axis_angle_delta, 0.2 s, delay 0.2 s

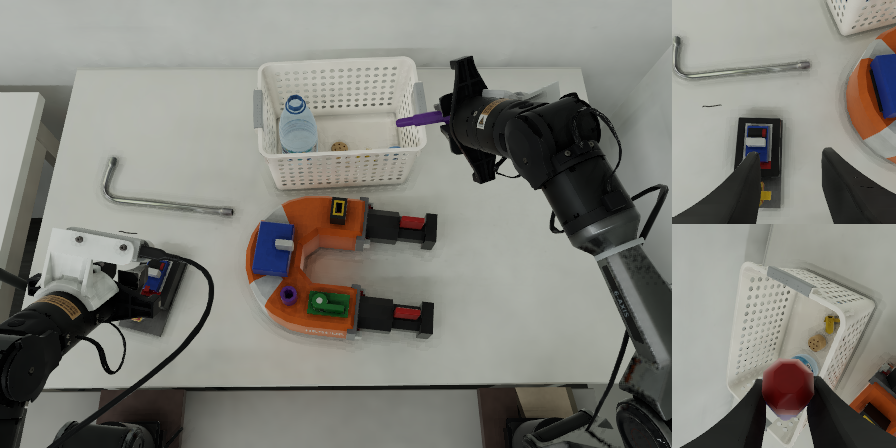R 386 -145 287, 60 21 -77, -73 -26 -64, 22. L 201 256 226, 62 -13 -77, -20 -98 0, 33. Camera 2 5 856, 39 -1 -92, -1 -100 1

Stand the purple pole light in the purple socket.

right position: -7.0 9.6 1.0; rotation: -0.56 -0.35 0.75 36.8; gripper: 0.7
left position: 1.4 0.2 0.1; rotation: -0.29 -0.75 0.60 2.7; gripper: 3.4
